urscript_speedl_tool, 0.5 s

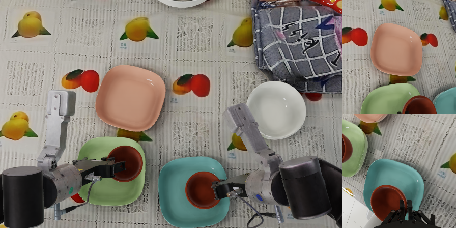R 97 911 117, -40 91 14, 87 33 35, 6. L -127 907 162, 37 85 37, 93 -34 -14, 6. Camera 981, 0 96 28, 100 0 0

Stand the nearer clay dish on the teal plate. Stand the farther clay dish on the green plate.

speedl(in_tool([0.001, -0.005, 0.050, 0.01, 0.00, -0.01]), a=5) # right
rq_move(255) # right
speedl(in_tool([-0.023, -0.057, 0.012, 0.02, 0.01, -0.02]), a=5) # left
rq_move(255) # left
